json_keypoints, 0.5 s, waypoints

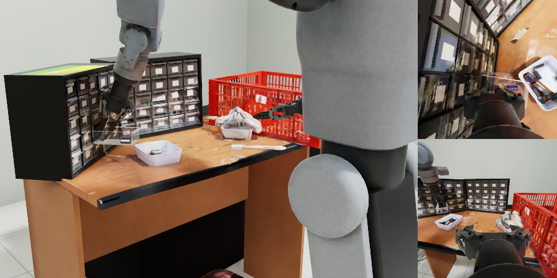R 420 -212 118, 95 14 -28, 15 -99 0, 103. L 667 147 73, 40 18 -90, -66 -63 -41, 14. Camera -415 769 412, 70 -65 -28, -68 -73 0
{"right": {"points": [306.1, -229.5, 151.9, 410.8, -151.5, 117.9, 429.1, -273.3, 118.3]}, "left": {"points": [619.8, 126.2, 181.5, 656.1, 136.4, 66.3, 678.5, 158.1, 80.3]}}

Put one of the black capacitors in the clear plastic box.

{"left": {"points": [619.9, 124.9, 182.7, 652.9, 131.7, 65.2, 683.4, 161.3, 84.8]}}
